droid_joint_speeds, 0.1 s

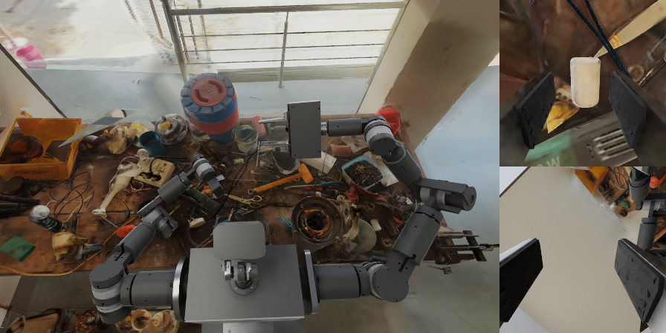R joints 18 52 34 -92 -49 -55 -65, 381 -74 625, 11 98 -17, -66 -6 -75, 55. L joints -140 -97 146 -68 -38 93 4, 491 139 64, 8 -14 -99, -87 -50 0, 42. Camera -109 -31 1226, 53 1 -85, -3 -100 -3

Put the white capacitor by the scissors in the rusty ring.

[0.00, 0.00, 0.00, 0.00, 0.00, 0.00, 0.00, 0.35, -0.04, -0.09, 0.01, 0.23, 0.00, -0.03, 0.02, 0.51]
